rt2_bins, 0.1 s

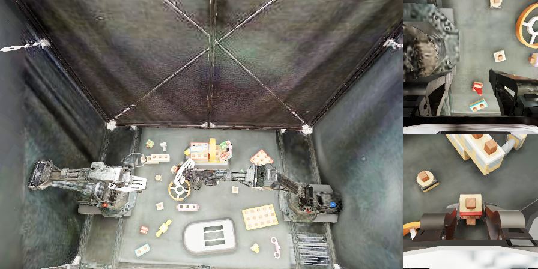R 149 175 36, 32 55 -77, 87 -50 0, 30. L -2 334 199, -1 0 -100, 0 -100 0, 53. Camera -219 19 1228, 44 2 -90, 3 -100 0

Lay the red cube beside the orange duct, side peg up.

0 128 128 129 128 128 128 255 128 128 128 128 128 128 0
